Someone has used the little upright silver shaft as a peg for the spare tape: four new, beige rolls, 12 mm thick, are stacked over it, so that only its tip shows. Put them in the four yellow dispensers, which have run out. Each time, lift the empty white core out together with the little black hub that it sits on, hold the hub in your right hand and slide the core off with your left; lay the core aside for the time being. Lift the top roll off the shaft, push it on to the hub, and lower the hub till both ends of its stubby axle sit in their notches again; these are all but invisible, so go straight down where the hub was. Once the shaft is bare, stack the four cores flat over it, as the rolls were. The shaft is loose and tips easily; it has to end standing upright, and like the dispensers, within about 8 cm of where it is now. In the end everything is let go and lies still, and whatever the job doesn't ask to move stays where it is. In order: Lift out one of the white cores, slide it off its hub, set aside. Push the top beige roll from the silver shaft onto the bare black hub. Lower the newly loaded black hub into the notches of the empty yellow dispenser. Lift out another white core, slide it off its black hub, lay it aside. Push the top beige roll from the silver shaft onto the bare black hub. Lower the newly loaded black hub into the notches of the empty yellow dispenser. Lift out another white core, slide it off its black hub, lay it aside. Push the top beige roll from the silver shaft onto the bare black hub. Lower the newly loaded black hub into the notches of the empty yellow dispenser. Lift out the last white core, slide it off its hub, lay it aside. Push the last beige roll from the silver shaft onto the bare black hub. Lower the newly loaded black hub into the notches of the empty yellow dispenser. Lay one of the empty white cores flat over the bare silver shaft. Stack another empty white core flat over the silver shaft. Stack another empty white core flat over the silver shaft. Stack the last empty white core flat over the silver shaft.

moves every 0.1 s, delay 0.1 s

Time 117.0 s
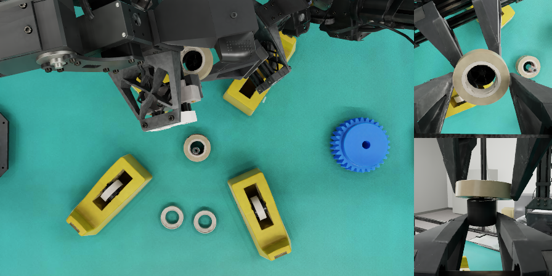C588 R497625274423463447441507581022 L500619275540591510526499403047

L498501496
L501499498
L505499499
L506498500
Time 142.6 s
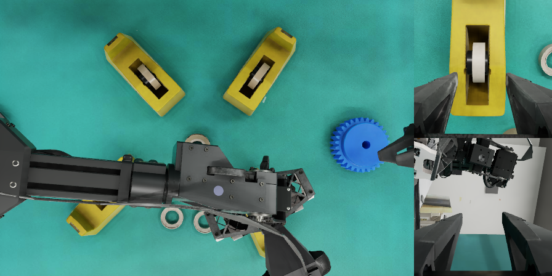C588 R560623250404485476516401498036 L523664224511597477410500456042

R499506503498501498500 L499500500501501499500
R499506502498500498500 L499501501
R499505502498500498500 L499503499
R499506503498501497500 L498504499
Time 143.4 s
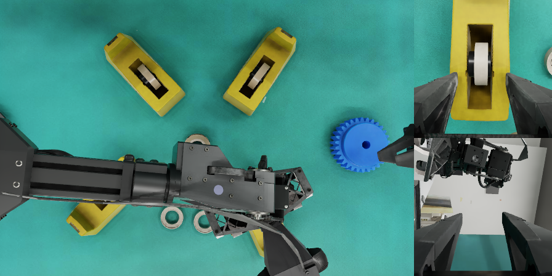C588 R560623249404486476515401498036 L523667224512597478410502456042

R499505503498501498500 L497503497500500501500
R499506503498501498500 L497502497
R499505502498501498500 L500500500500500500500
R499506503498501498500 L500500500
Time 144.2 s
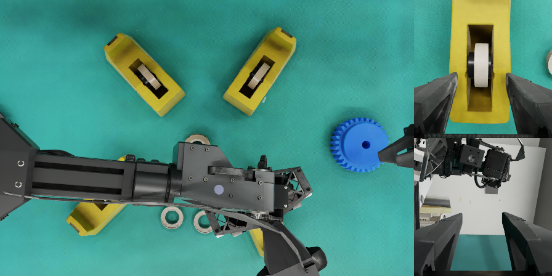C588 R560623250404486477515401497036 L523668224512597478411501455042

R498505503497501498500 L498494499
R498506502498500498500 L498496500
R499507502498500497500 L498494500
R499507502498500497500 L498493500
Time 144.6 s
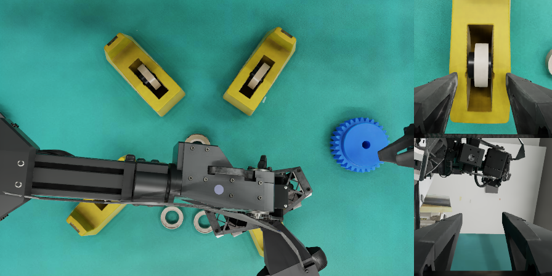C588 R560623249404486476515401498036 L523668224512597478411501455042

R499506503498501498500 L498492500
R498505503497501498500 L499491499
R498505504498501498500 L499491499
R498506504498501498500 L500490499
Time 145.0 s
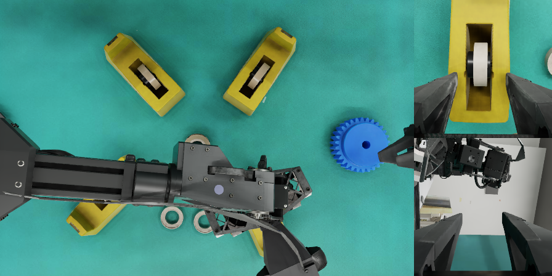C588 R560623250404485476515401498036 L522668225511597479410501456042

R499505503498501498500 L501490500
R499505503498501498500 L501491499
R499505503498501498500 L501491499
R498505503498501498500 L501491498
R498505504498501498500 L501491498
R499506503498501498500 L501490498499500499460
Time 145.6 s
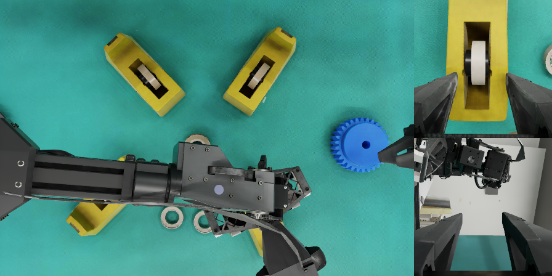C588 R560623249404485476516401498036 L522668225511597479410500456042

R499506504498501497500 L502490498499500499460
R499506503498501497500 L501491498500500499473
R498505504498501498500 L502492499500500498490
R498505503498501498500 L502492499500500498490
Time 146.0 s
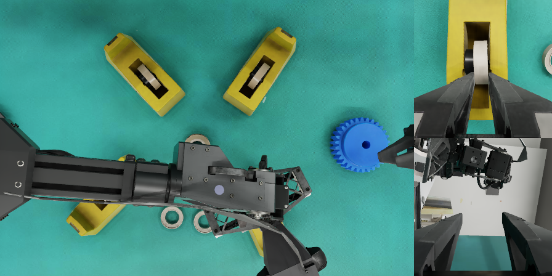C588 R560623249404486476515401498036 L522667225511597479410500456011

R498504503498501498500 L502493499499500498490
R498504504498501498500 L501493498
R499504503 L500493498
R499504503498501498500 L500493498
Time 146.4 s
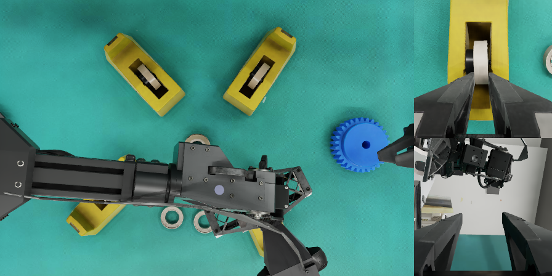C588 R560623249404486476515401498036 L523667225511597479410501455011

R499505503498501498500 L500493498
R499504503498501498500 L502482499
R498505503497501498500 L504470499499499497490
R498505504497501498500 L504460498499500496490
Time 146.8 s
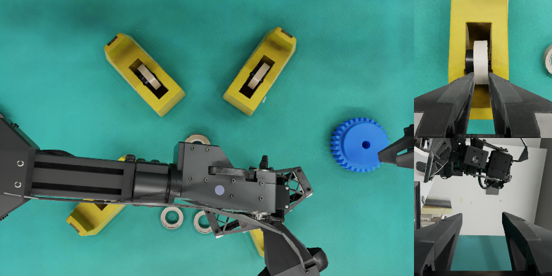C588 R560623250404486476515401498036 L523665224511597479410500455011

R498505503498501498500 L503454498499500496490
R499505503 L499442501499499496490
R498505503498501498500 L498430507499498496490
R499505503 L490440517495488495490
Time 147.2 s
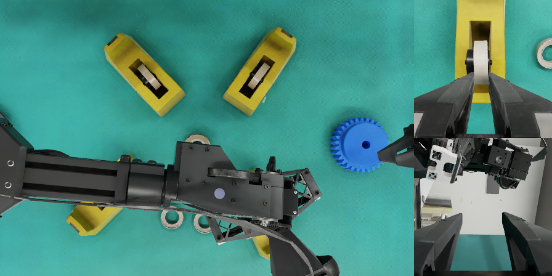C588 R560623250404486476515401498036 L522651225512597478411500453011

R499504502 L482457528492477495490
R489504508499499500500 L478469535490471493490
R480503513499497502500 L477475537490469492490
R464502521497494504500 L477476536491470490490
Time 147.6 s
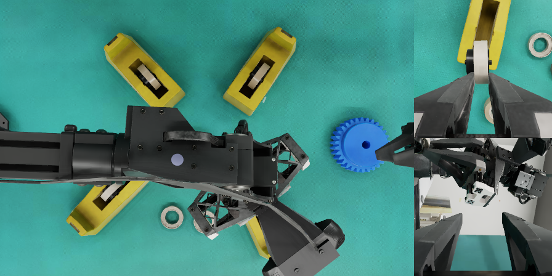C588 R557624251405485474516401497036 L518642235524594475429499430011

R454502527497492506500 L477477535491470490490
R446504531496490507500 L477478535492470489490
R444504533497489508500 L476479536494470489490
R443505533497489508500 L477480537495470488490
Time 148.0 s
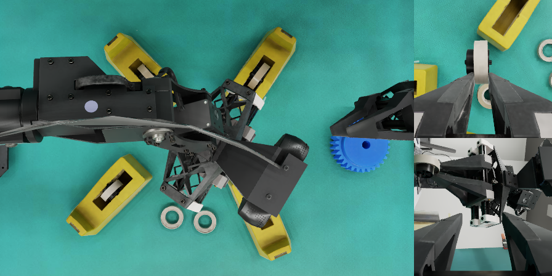C588 R539624261410476464525403503036 L512635247543588479460498408011

R442503533498489509500 L477481537496470488490
R442502533499489509500 L477481538498470488490
R443501533499489508500 L476482538499471488490
R448502530498490507500 L477482537500472488490
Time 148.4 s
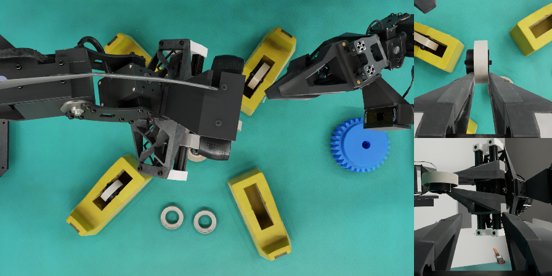C588 R518624273418466454534406508036 L505629261559580495496497400011

R454501526499491507500 L477484536502472489490
R464500521499493506500 L485481529502481491490
R472499516500495505500 L492476521503490494490
R484498508500497503500 L497482513502496497490
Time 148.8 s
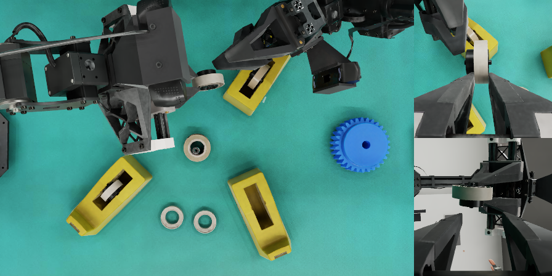C588 R504625281425460448539409513036 L501622271567574512522497402011

R494499504 L499489507501498498490
R499498502 L501492503
L501494502
L502494503
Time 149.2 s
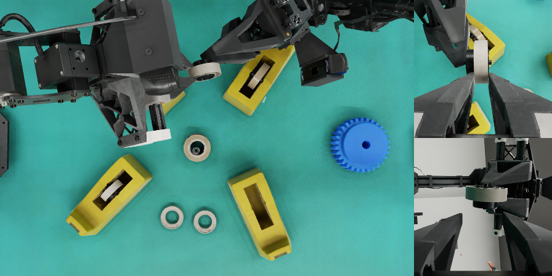C588 R503625282426459447540409513036 L500621273567573513523497403011

L501494503
L501494502
L501494503
L501494503
L501495503
L501494503
L502494502
L501494502
L501494501
L501494503
L501494503
L501494503
L501493503
L502494503
L502493502
L501494502
L501494503
L502494502
L501494502
L501494502
R494494498 L501494503
R489488497500500502500 L501494503
R486486496 L501495503
R486487494 L501494502
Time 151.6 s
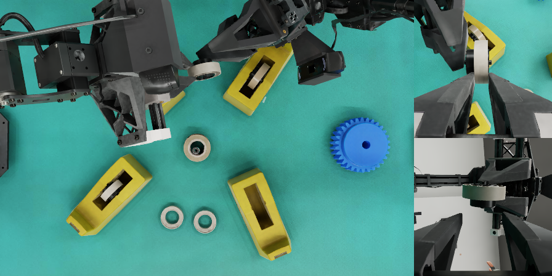C588 R500623282426459447541410513036 L500621273567573513523497403011

R491493492 L502494502
R495497491 L502494502
R498499494 L501495502
R499500495 L501494503
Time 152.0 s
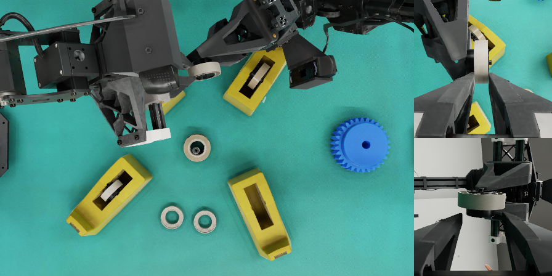C588 R498622280426458447541410514036 L500621273567573513523497403011

R500498497 L502494503
L502495501
R500499498 L502496501
R500499498 L502494503
L501494502
L502494502
R500498498 L502495502
R500498498 L501494503
R501499498 L501495501
L501494503
L501495503
R500499498 L502494502
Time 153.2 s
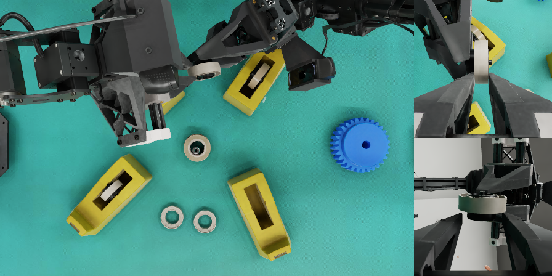C588 R498622280426458447541410513036 L500621273567573513523497403011

L501495502
R501498498 L501494503
R501498499 L502494502
R500498500 L502494502
R501498499 L501494503
R500499499 L501494503
L502494502
L501495503
L501495502
L501494502
L501495503
R501498499499500501500 L501494503
R501499496 L502494502
R500499497 L501494502
R501499497 L501494502
R501499498 L501494503
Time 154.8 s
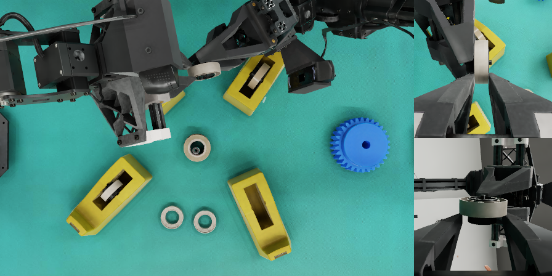C588 R497622279427458447542410514036 L500621273567573513523497403011

R501498499 L502495502
L502495502
R501497500 L501494502
R501497499 L502494502
L502495502
R501499498 L502494502
L501496502
L502494501
L502495502
L502494502
L502493502
L502494502
L502495502
L502494502
L502494502
L501496502
L501494503
L501495502
L501494502
L501494501
L502494502
L501494502
R500499500500500500464 L501495503
R499501500500500500464 L501494503
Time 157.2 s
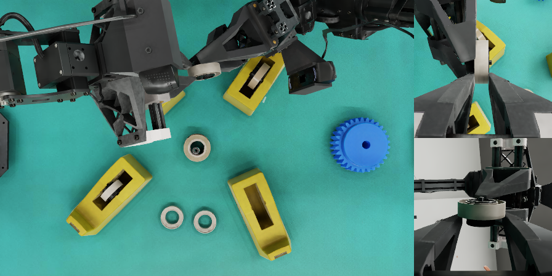C588 R498621279427457447542410514024 L500621273567573513523497403010

R500500500500500500477 L501496502
R500500501500500500479 L501494503
R500500501500500500479 L501495503
R500500500500500500479 L502495502
L502494502
L501495502
L501494502
L502495502
L501495497501501499491
L503494492501502499491
L504494488501503499491
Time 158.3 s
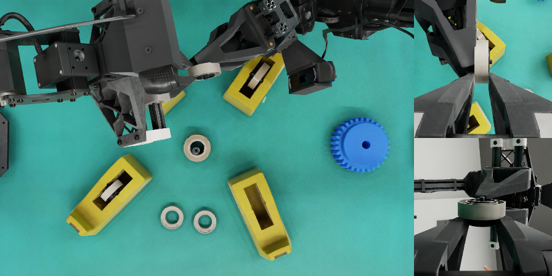C588 R498621279427457447542410514022 L500621273567573514523497403011

L505495482501505499491
L506495476501507498491
L505495472501508498491
L505500465502505500491
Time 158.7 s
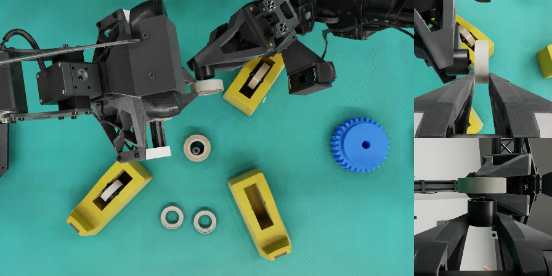C588 R498621278427457447542410514022 L501620265567573509517497401011

L505504458503503501491
R500499500489494492490 L503516449511502505491
R501497500479488484490 L501527445518501509491
R500497500466481474490 L501535442523501511491
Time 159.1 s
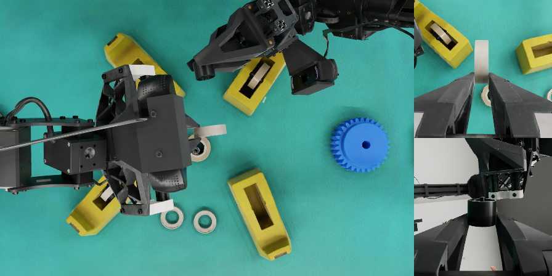C588 R498622278427457447532410528022 L501625249564575516517506402011

R501499502458477467490 L502535443525501511491
R501500503453475464490 L501534445525500511491
R500500502453474464490 L500535445525499511491
R500499502453474464490 L499536445525498511491
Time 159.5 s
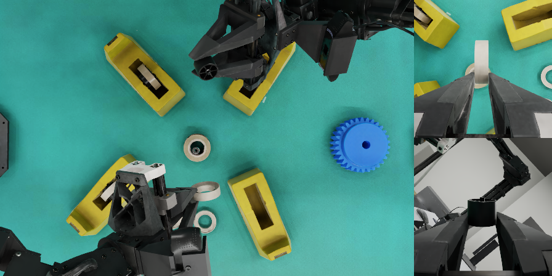C588 R499623276425460448473447580022 L500640227551577540514538409011

R500498503454475464490 L499536446524498511491
R499497503462479470490 L498536445524498511491
R499497503470484477490 L497536445523497511491
R499497502483491487490 L497537449522497510491
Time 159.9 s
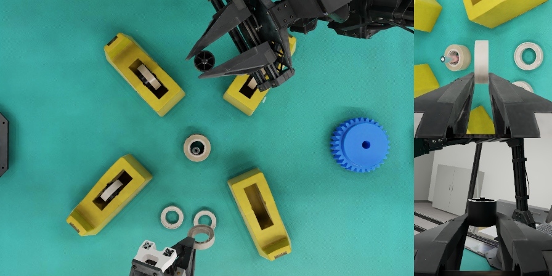C588 R500623275423462448444499583022 L498652211540571559509561421011

R499497503494497496490 L498538453521497509491
R499497502 L498537472514498506491
R499497502 L497536486508500502491
R499496502 L501527499503500499491
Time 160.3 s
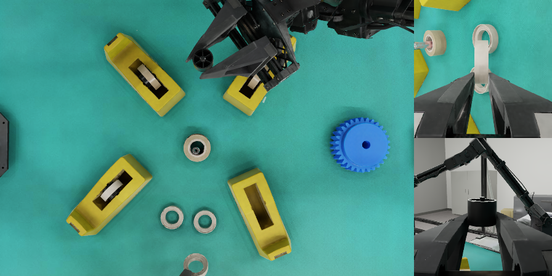C588 R500623275423463448442507581022 L496669199532563571503574433011

R499498502 L502520503
R499498502 L502509504
R499497502 L501504505
R499497502 L500500504
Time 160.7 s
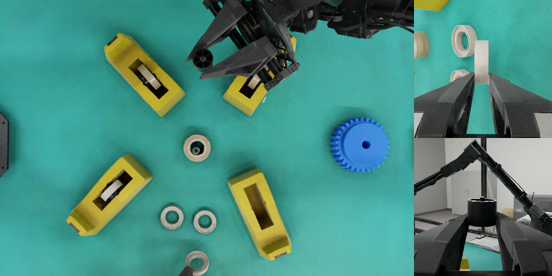C588 R500623275423463448442507581022 L497672199533563570503574432011

R499496502 L500500505
R499497501 L500498504
R500497502 L500498506
R500497502 L500498505
R500497502 L500498505
R500497502 L500498504
R500496502 L499499504
R499497503 L500497505
R500497502 L500498505
R499498502 L501498505
R500497501 L501498505
R500497501 L500498504
R500497502 L500497504
R499498503 L500498505
R499498501 L500498505
R500498502 L500498505
R499498501 L500498505
R500498501 L500498504
R499498502 L500498505
R499499501 L500498504
R499497502 L500498505
R500498501 L500497505
R500497502 L500498505502499499540
R499497502 L500498504502499499540
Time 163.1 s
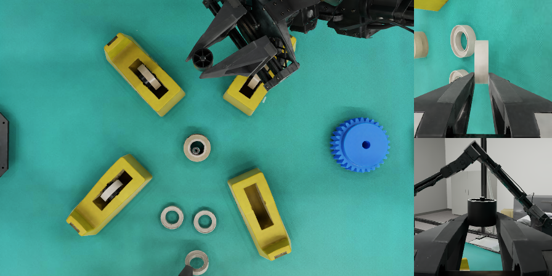C588 R500623275423462448442507581022 L497673199533563570503574432019

R499498502 L500498505502499499540
R500498501 L500498504502499499526
R500497501 L500497505502499499513
R500498502 L500497504
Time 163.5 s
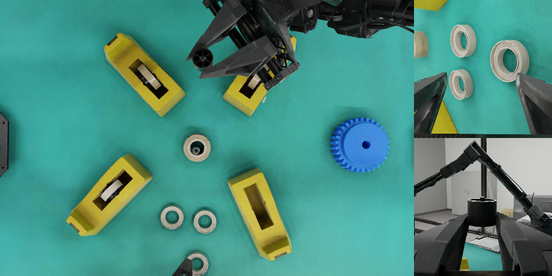C588 R500623275423462448442506581022 L497673199532563571503574433064

R500498502 L500497504
R500497501 L500498504
R499498502 L501497504
R500498502 L499486497501500498500
R500498502 L498474490500500497500
R499497502 L498473506494500498500
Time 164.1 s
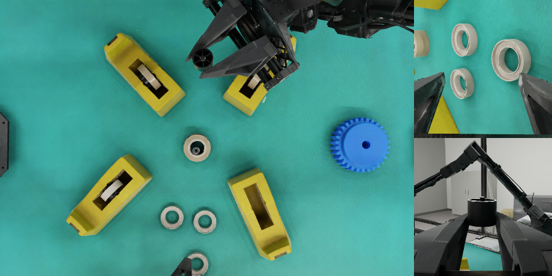C588 R500623275423462448442506581022 L497672199532562571504574433065

R499497502 L497475522488500500500
R499498502 L499477544481500500500
R500498501 L503483561476498501500
R500497502 L505487567474497501500
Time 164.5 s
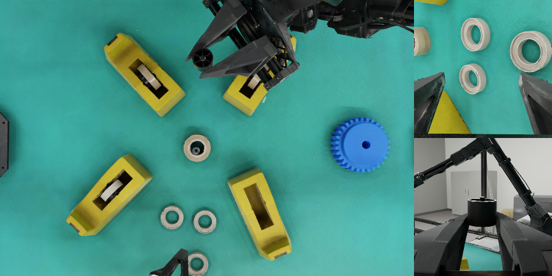C588 R500623275423462448442506581022 L496667208530576557501559420065

R499498502 L503488566473497501500
R500498501 L502489562473498501500
R500498501 L502489561473498501500
R500498501 L501490558473498501500
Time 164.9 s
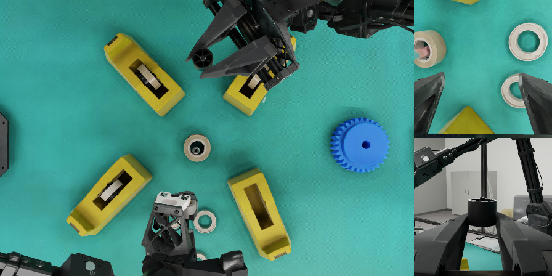C588 R500623275423462448442506581022 L497665229526592529501530405065

R499498502 L501490557474497501500
R500498501 L501496546478497500500
R500498502 L500503537483497501500
R499497502 L498511523490499501500
